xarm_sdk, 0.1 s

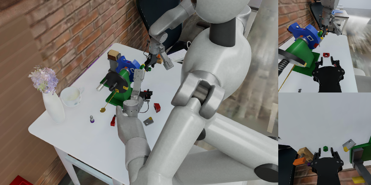R 385 -276 28, 16 -6 -98, 31 95 0, 43. L 291 -12 115, 22 -86 -45, -96 -28 7, 35. Camera -76 710 983, 32 -60 -73, -88 -47 0
right.set_servo_cartesian([385.5, -275.8, 28.2, -179.9, 10.0, 162.1])
right.set_gripper_position(523)
left.set_servo_cartesian([291.3, -12.2, 115.4, 170.8, -62.9, -65.3])
left.set_gripper_position(418)

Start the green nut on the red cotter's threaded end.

right.set_servo_cartesian([387.1, -277.1, 22.3, -179.7, 10.0, 162.0])
right.set_gripper_position(538)
left.set_servo_cartesian([291.2, -12.3, 115.6, 170.8, -62.9, -65.3])
left.set_gripper_position(428)
